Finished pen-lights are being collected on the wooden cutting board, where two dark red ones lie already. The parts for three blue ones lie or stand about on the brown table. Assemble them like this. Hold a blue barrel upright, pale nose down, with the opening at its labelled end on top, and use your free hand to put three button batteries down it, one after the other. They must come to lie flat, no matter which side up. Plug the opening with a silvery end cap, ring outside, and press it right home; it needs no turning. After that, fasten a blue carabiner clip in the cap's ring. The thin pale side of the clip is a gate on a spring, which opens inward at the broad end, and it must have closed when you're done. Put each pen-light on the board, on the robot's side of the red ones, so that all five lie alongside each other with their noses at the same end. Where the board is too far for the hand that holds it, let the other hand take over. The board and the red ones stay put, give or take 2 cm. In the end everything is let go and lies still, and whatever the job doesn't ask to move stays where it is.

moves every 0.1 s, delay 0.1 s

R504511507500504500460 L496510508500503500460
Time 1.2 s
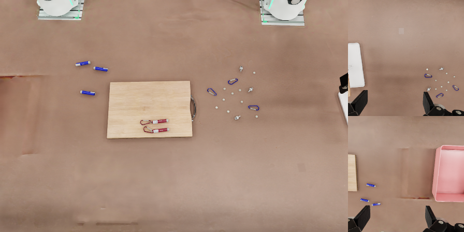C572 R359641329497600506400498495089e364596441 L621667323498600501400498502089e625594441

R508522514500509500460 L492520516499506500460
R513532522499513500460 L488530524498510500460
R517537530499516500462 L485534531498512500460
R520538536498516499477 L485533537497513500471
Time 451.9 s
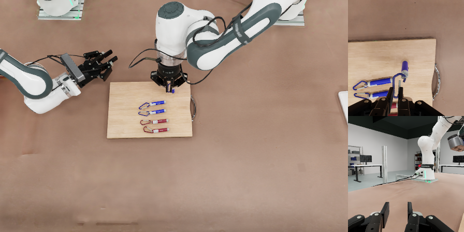C572 R441731392579500562562501421034e322647406 L494735354499598481600500492012e602625404

L505496502499504500490
L504495502499504500490
L504495502499505500490
L504495502499504500490
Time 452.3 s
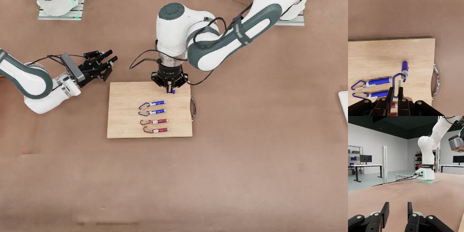C572 R441731392579500562562501421034e322647406 L495735354499598481600500492012e602625404

L505495502499504500490
L505495502
L505494502
L503494502
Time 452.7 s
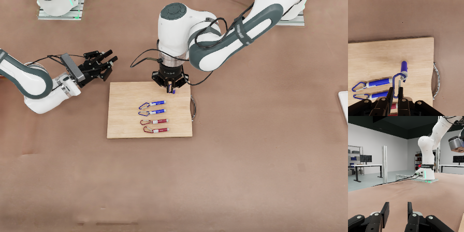C572 R441731392579500562562501421034e322647406 L495735354498598480599500489012e603624405

L501496502
L499498501
hold
hold
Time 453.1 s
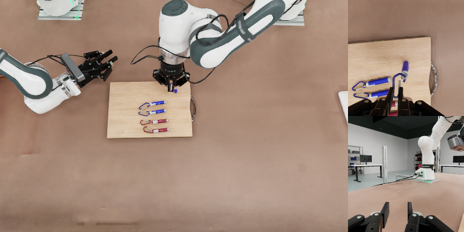C572 R441731392579500562562501421034e322647406 L496733354498598479599499488012e603622405

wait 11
L493505499
L487508498
L479509496501501500490
L472510495500503500490
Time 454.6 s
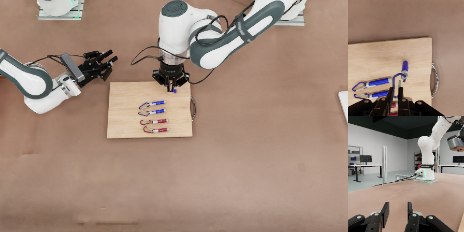C572 R441731392579500562562501421034e322647406 L495734355498598480599500488012e602624405

L467510493500507500490
L466509492499510499490
L466510491499514499490
L467511490498517499490
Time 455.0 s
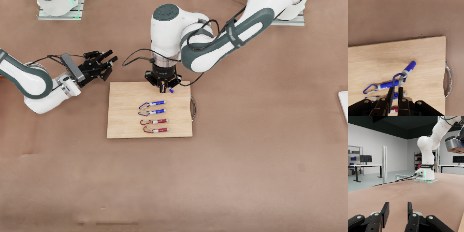C572 R441731392579500562562501421034e322647406 L487736355496598482599501483012e598629403

L467513491498520499490
L468515491498522499490
L467518492498524499490
L467520493498525500490
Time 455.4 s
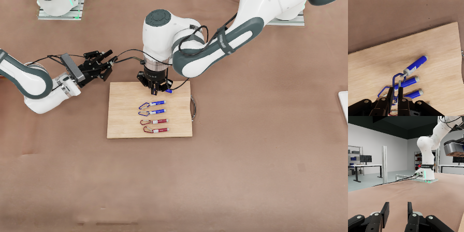C572 R441731392579500562562501421034e322647406 L480739354493598482595501468012e594635401

L474515494498518500490
L475515494499518500490
L476513495498519501490
L479509495498517501490
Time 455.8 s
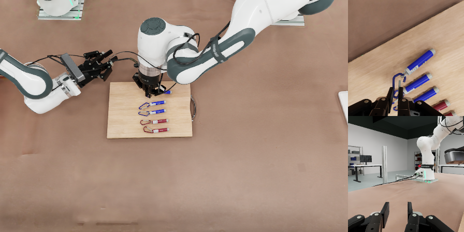C572 R441731392579500562562501421034e322647406 L474745353490598485586500449012e590643400

L480508496498517501490
L481507497498516501490
L481506498498516502490
L483504499498513502490
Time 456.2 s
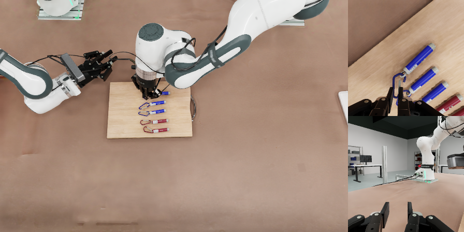C572 R441731392579500562562501421034e322647406 L471748353489598486577500436012e588647399

L483504500498515502490
L483503501499518502490
L484502501499517502490
L484502500499515502490
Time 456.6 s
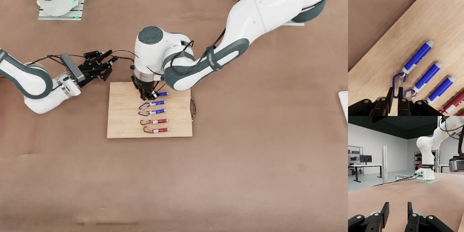C572 R441731392579500562562501421034e322647406 L468750353487598488568500427012e587650399

L485501500499514502490
L487500500499511502490
L488499500499508502490
L490498500499505502490
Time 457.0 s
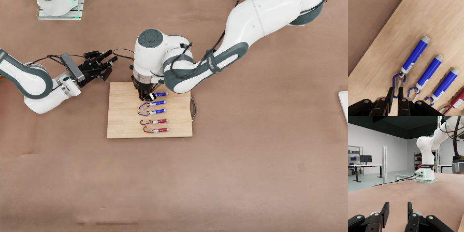C572 R441731392579500562562501421034e322647406 L467751353485598489560500420012e587652398

L490497501499504502490
L491497501499503502490
L491497501499503502490
L492498500499503502490
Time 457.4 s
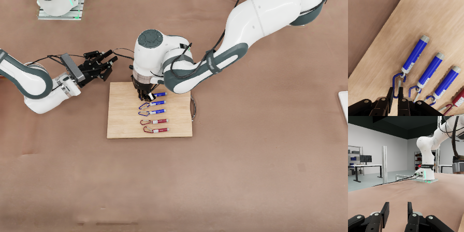C572 R441731392579500562562501421034e322647406 L466751353485598490558500419012e586652398

L494499499
L497500499
hold
hold
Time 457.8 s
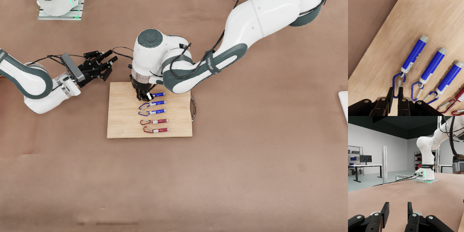C572 R441731392579500562562501421034e322647406 L465751353483598489556501417012e586653398

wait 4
L500501500
L499501500
L499502500
L499503500
L499503499
L500503499
L500502499499499499514
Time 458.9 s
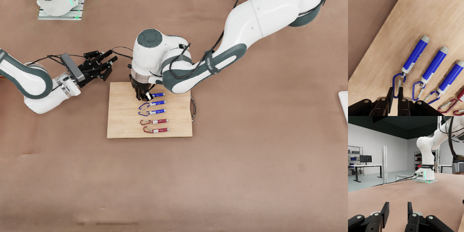C572 R441731392579500562562501421034e322647406 L464751354483598489556501417012e586654398

L500502499499499499513
L500502499499499499513
L501502499
L502502498
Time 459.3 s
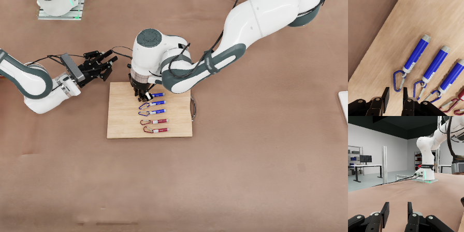C572 R441731392579500562562501421034e322647406 L463751354483598489556501417026e586654398

L502501498
L502501499
hold
hold
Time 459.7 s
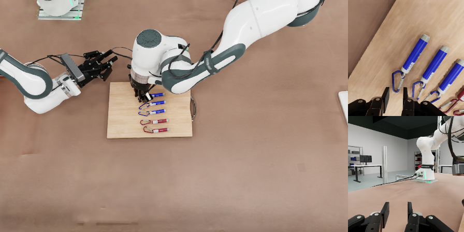C572 R441731392579500562562501421034e322647406 L464752353483598489556500417026e585654398

hold
hold
hold
hold
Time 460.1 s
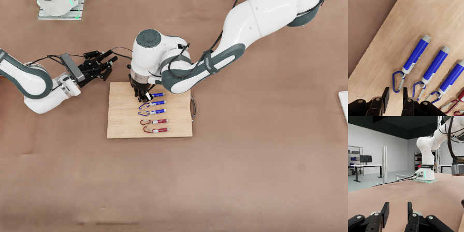C572 R441731392579500562562501421034e322646406 L464752353483598489557500418026e585654398

L501486499
L501473500
L504472499501496499528
L507474500502491498528e506487500
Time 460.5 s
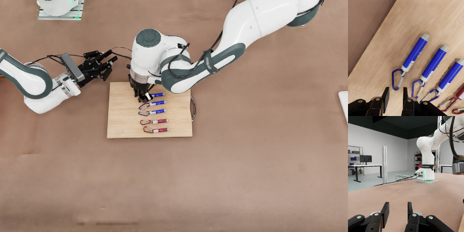C572 R441731392579500562562501421034e322646406 L463750353483598488557500418027e585654399

L511479501503485497526
L514484501504480497512
L515487500504477497500
L516489500504476497500
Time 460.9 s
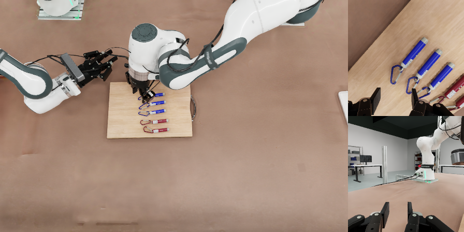C572 R441731392579500562562501421034e322646406 L465745352488598487570499428054e585651399

L516490500505475498535
L516490501505475498535
L517492501506475498533
L518494501506475498519
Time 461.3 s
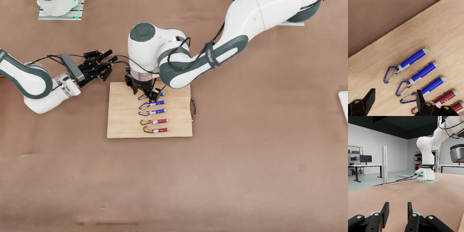C572 R441731392579500562562501421034e322646406 L469744350493599487584499446069e585650400

L518495500507474498506
L518497500507474498500
L518497500507474498500
L517497501507475499500
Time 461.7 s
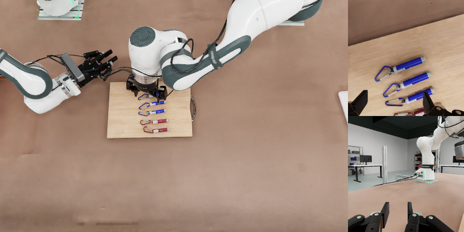C572 R441731392579500562562501421034e322646406 L473744349497600491596500471088e585649400

L516498502506475499500
L515499502507475499500
L516503502506477500500
L515506502506480500500
